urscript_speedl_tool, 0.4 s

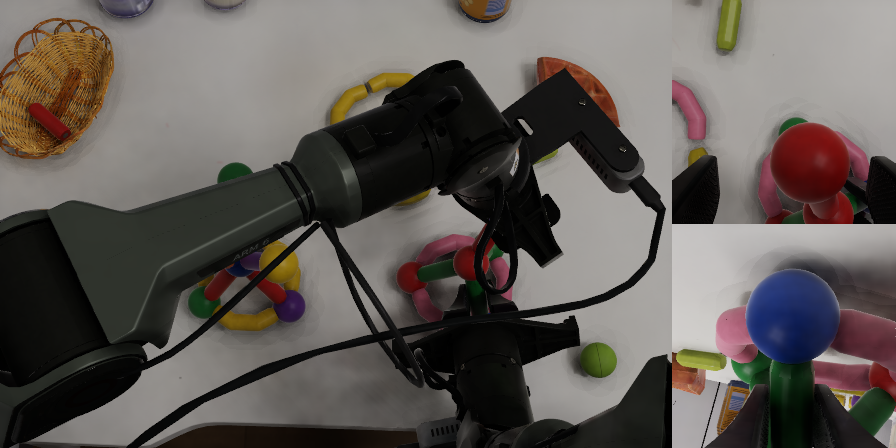R 132 753 209, 6 63 77, -97 20 -10, 17. L 141 637 274, 32 92 21, 51 2 -86, 63. Camera 805, -1 93 36, 100 1 0

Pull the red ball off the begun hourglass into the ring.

speedl(in_tool([0.000, 0.000, 0.000, 0.00, 0.00, 0.00]), a=5) # right
rq_move(242) # right
speedl(in_tool([0.000, 0.000, 0.021, 0.00, 0.00, 0.00]), a=5) # left
rq_move(91) # left
